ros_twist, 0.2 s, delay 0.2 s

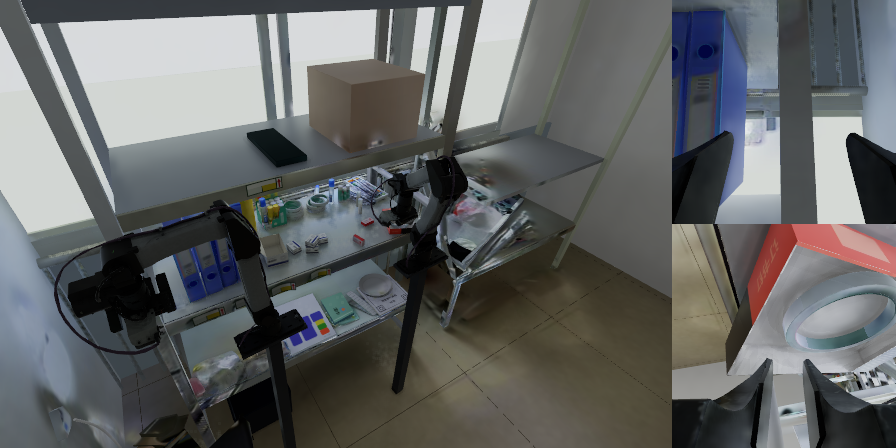R 202 -418 40, 19 -18 -97, 98 -2 20, 24. L 112 597 233, 48 2 -87, 1 100 2, 87. Camera -678 503 901, 69 -43 -58, -53 -85 0

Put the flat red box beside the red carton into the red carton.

right_twist: {linear: {x: 0.046, y: 0.132, z: 0.030}, angular: {x: 0.45, y: -0.36, z: -0.39}}
right_gripper: {position: 0.033}
left_twist: {linear: {x: 0.000, y: 0.000, z: 0.000}, angular: {x: 0.00, y: 0.00, z: 0.00}}
left_gripper: {position: 0.087}
